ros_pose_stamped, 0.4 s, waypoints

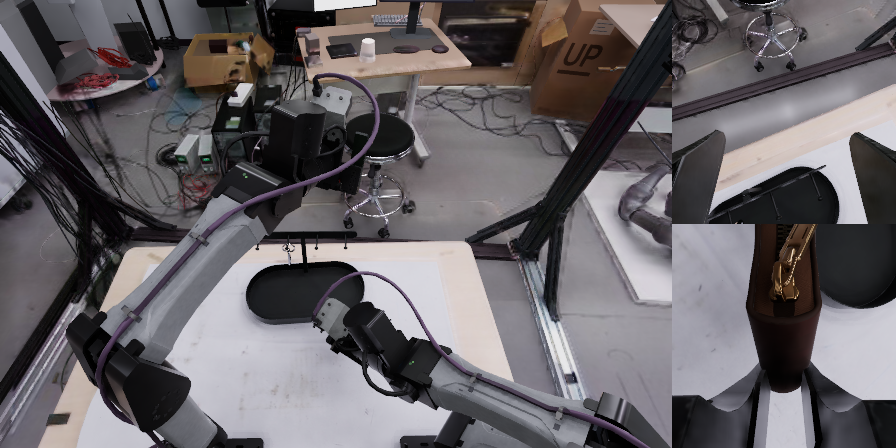R 210 -45 82, 60 45 -67, 77 -55 32, 20. L 419 -10 381, 87 -35 -34, -39 -92 -5, 87. Camera -92 -13 809, 65 0 -76, -1 -100 -1
right_pose: {position: {x: 0.2095, y: -0.0452, z: 0.0820}, orientation: {x: -0.781, y: -0.472, z: -0.406, w: 0.041}}
right_gripper: {position: 0.0204}
left_pose: {position: {x: 0.4190, y: -0.0100, z: 0.3806}, orientation: {x: 0.801, y: -0.174, z: 0.565, w: 0.094}}
left_gripper: {position: 0.0867}

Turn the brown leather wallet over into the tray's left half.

right_pose: {position: {x: 0.2363, y: 0.0011, z: 0.1129}, orientation: {x: -0.746, y: -0.519, z: -0.405, w: -0.099}}
right_gripper: {position: 0.0000}
left_pose: {position: {x: 0.4208, y: -0.0038, z: 0.4067}, orientation: {x: 0.789, y: -0.143, z: 0.589, w: 0.103}}
left_gripper: {position: 0.0870}
